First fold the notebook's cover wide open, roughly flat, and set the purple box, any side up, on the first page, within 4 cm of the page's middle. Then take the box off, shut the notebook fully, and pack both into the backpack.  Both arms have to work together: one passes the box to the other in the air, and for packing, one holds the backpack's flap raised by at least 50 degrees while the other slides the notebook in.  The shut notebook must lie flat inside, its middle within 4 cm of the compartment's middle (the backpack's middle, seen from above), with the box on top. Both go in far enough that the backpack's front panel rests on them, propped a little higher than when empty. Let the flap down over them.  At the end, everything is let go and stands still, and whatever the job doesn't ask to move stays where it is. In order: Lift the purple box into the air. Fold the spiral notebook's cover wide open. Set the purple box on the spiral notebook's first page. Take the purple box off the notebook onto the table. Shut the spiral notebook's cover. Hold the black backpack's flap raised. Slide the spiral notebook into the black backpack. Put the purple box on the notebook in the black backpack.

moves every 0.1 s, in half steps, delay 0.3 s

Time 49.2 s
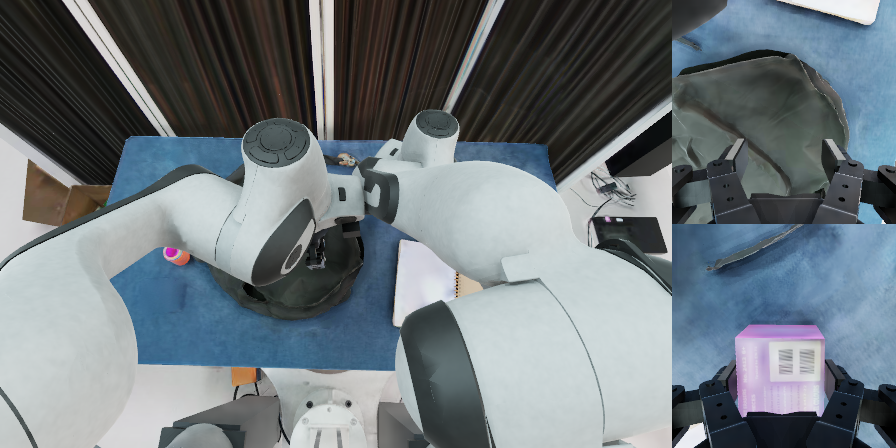C569 R541706338500600499562500578067e539568249 L493663301508600501509500400058e435546209

hold
R500496498
R500498496
R500498496
R500498496
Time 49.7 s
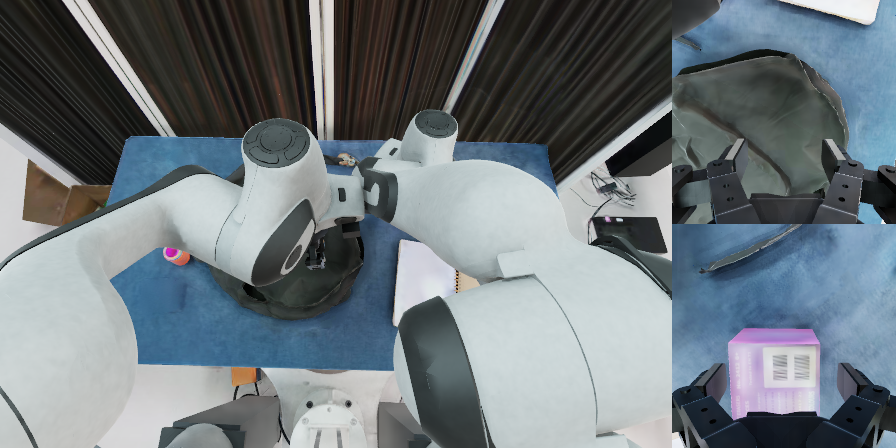C569 R542707339500600500562500579085e539569250 L493663301508600501509500400058e435546209

R500498496
R500498496
R500498496
R500498496
R500498496
R500472496
R500446496
R502414496
R506392494
R531404480488494503460
R556426467478490505460
R582460457469486510462
R600484458465484512477
R585498473470486508492
